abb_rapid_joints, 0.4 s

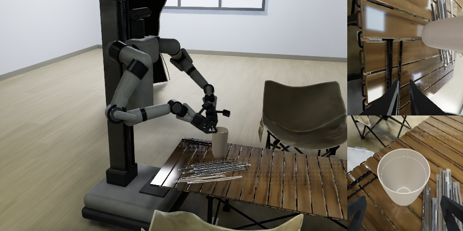R joints 15 40 -34 -138 7 42 -7, 413 19 172, 55 60 -58, 74 -67 0, 89. L joints 5 74 -25 -104 94 35 -19, 367 238 80, 31 -69 -66, 9 -67 74, 14. Torso joints 400. Base. Camera 867 -1673 875, -34 88 -34, 93 36 0
T_ROB_R: MoveAbsJ [15.1,39.7,-34.0,-137.9,6.8,41.8,-6.8], vmax, fine, tool0;
T_ROB_R: g_MoveTo 89.2;
T_ROB_L: MoveAbsJ [5.2,74.2,-25.2,-104.0,94.4,35.2,-19.2], vmax, fine, tool0;
T_ROB_L: g_MoveTo 13.6;
Set_torso [400.0];
Set_base [0.0,0.0,0.0];

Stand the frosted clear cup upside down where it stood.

T_ROB_R: MoveAbsJ [11.7,32.3,-37.0,-127.9,4.1,39.6,-7.0], vmax, fine, tool0;
T_ROB_L: g_MoveTo 13.8;
